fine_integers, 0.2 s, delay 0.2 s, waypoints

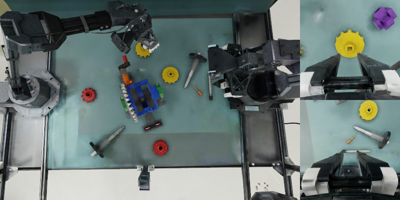R 3 -240 231, 1 25 -97, 100 0 1, 29. L 209 1 69, 1 -3 -100, 77 64 -1, 35. Camera -161 -10 797, 16 -2 -99, -2 -100 2
263,-23996,23130,-20907,-20872,-2729,2856,20919,82,6910,13226,28299,-356,3540

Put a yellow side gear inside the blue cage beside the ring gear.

236,-23916,23252,-20822,-20811,-2759,2843,20961,160,5574,13236,28350,-284,3600
